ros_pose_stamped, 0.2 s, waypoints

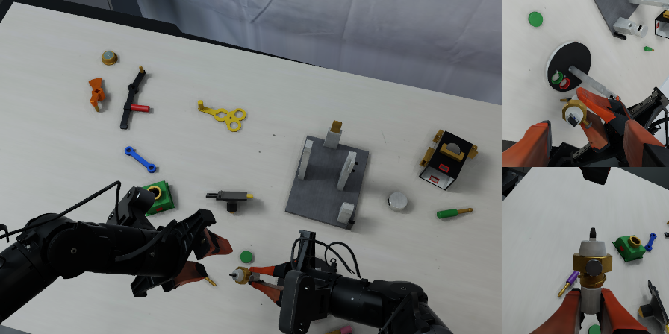R 228 -4 148, 8 89 -46, 94 8 32, 13. L 221 68 221, 28 -61 -74, 59 -50 64, 52. Camera 68 -32 895, 41 10 -91, 25 -97 0
right_pose: {position: {x: 0.2282, y: -0.0045, z: 0.1476}, orientation: {x: -0.513, y: -0.682, z: -0.443, w: 0.276}}
right_gripper: {position: 0.0132}
left_pose: {position: {x: 0.2215, y: 0.0679, z: 0.2209}, orientation: {x: 0.866, y: 0.345, z: 0.016, w: 0.361}}
left_gripper: {position: 0.0518}

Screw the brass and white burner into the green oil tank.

right_pose: {position: {x: 0.2283, y: -0.0046, z: 0.1478}, orientation: {x: -0.513, y: -0.682, z: -0.443, w: 0.276}}
right_gripper: {position: 0.0102}
left_pose: {position: {x: 0.2145, y: 0.0588, z: 0.2127}, orientation: {x: 0.866, y: 0.337, z: 0.024, w: 0.369}}
left_gripper: {position: 0.0532}
